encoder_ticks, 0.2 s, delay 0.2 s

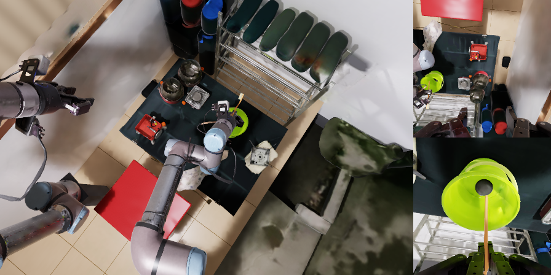R joints -59 -132 -73 -24 82 7, 850 3 179, 64 21 -74, -35 94 -4, 7. L joints -77 -75 -70 -98 91 -1, 439 270 612, 45 12 -88, -26 97 0, 60. Camera 508 -178 1299, 15 16 -98, 72 -69 0
1376,549,1214,1778,2976,2127,7,1169,1195,1257,930,3086,2033,60

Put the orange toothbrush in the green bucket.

1372,543,1220,1782,2968,2139,0,1169,1195,1257,930,3086,2033,60
